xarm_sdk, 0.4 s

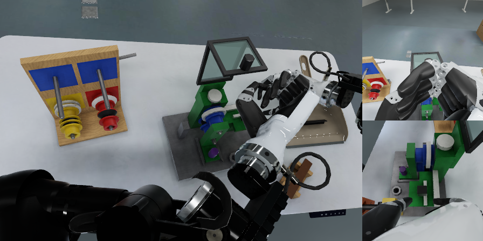R 446 -150 180, -12 63 -77, 98 19 0, 34, tips -34 97 197, -38 155 216, -44 110 161, -64 116 153, -85 122 146. L 375 -19 394, 87 11 -48, 12 -99 0, 0, tips 41 119 192, 43 156 203, 46 120 151, 68 124 144, 89 128 137. Camera 146 195 762, 39 -19 -90, -7 -98 18
right.set_servo_cartesian([445.7, -149.8, 180.1, 179.9, -39.7, 101.2])
right.set_gripper_position(303)
right.move_thumb(-33.6, 96.9, 197.2)
right.move_index(-37.5, 154.9, 215.6)
right.move_middle(-43.6, 110.2, 160.7)
right.move_ring(-64.3, 115.7, 152.8)
right.move_little(-85.1, 121.5, 145.8)
left.set_servo_cartesian([375.2, -19.5, 394.4, 179.7, -61.6, 7.4])
left.set_gripper_position(0)
left.move_thumb(40.6, 118.9, 191.9)
left.move_index(42.7, 155.7, 202.9)
left.move_middle(46.2, 119.6, 151.4)
left.move_ring(67.6, 124.2, 144.1)
left.move_little(88.6, 127.9, 136.7)

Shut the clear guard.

right.set_servo_cartesian([445.8, -149.9, 180.1, 179.9, -39.6, 101.1])
right.set_gripper_position(340)
right.move_thumb(-33.5, 97.5, 197.0)
right.move_index(-37.6, 154.1, 215.5)
left.set_servo_cartesian([396.1, -21.6, 397.6, 180.5, -62.6, 7.1])
left.move_little(88.5, 127.8, 136.7)
